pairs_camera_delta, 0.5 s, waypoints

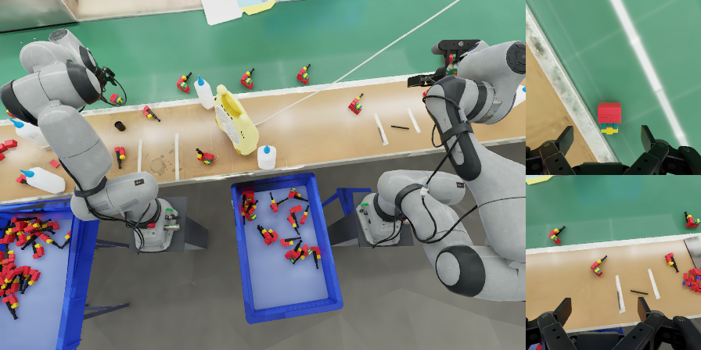R 537 -308 915, -2 -18 98, 100 -3 2, 89. L -737 -396 1307, 0 32 95, 34 -89 30, 90. Camera 1179, 0 -32 -95

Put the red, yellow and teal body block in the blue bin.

L: position x=+0 y=+3 z=+7 rotation rx=-0.2 ry=+0.3 rz=+0.3 grip=-29
